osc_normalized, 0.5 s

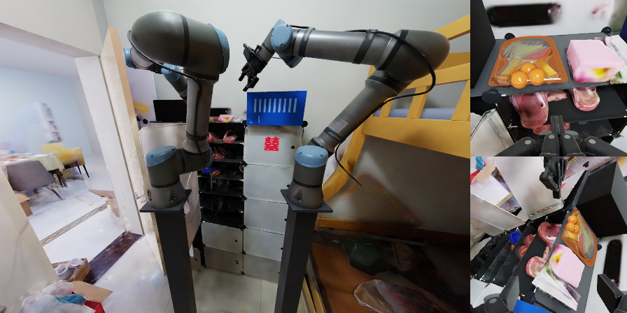R 356 -33 526, 48 57 -67, 67 26 70, 88. L 420 230 392, 80 -24 -54, -29 -96 -1, 0. Camera -562 6 387, 95 0 -30, 0 -100 0

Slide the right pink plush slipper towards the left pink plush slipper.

[0.000, 0.000, 0.000, 0.000, 0.000, 0.000, -0.99, 0.016, -0.026, -0.068, -0.003, -0.010, 0.005, 0.99]
